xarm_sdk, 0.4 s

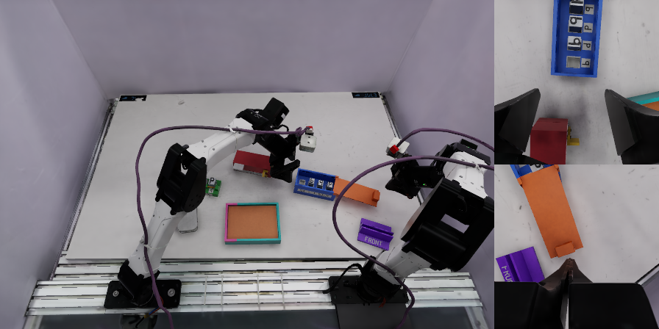R 264 -396 119, 48 52 -71, 76 -65 4, 0. L 349 -126 92, -18 -70 -69, -98 21 4, 84. Camera -172 7 881, 56 1 -83, -2 -100 -2
right.set_servo_cartesian([263.5, -396.1, 119.3, 176.9, -44.7, 51.9])
right.set_gripper_position(0)
left.set_servo_cartesian([349.0, -125.6, 92.3, 176.7, -46.5, -99.6])
left.set_gripper_position(844)

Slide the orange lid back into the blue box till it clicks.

right.set_servo_cartesian([260.3, -419.3, 78.4, 183.5, -48.6, 46.5])
left.set_servo_cartesian([342.8, -146.1, 70.6, 180.0, -49.7, -105.3])
left.set_gripper_position(850)
